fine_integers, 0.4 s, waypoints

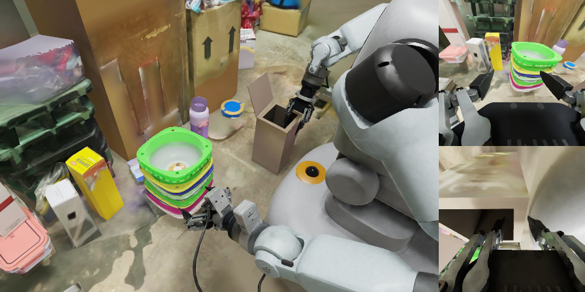R 266 -154 223, 0 47 -88, -100 1 0, 45. L 297 339 325, 92 -9 -37, -9 -100 1, 91. Camera -55 651 1053, 42 -51 -74, -77 -64 0
26629,-15360,22281,-19440,19579,4866,4487,29666,33937,32478,25555,-1127,17232,9104

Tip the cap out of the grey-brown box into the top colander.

26587,-14777,21029,-19468,19590,4860,4483,29667,33938,32479,25554,-1112,17235,9216
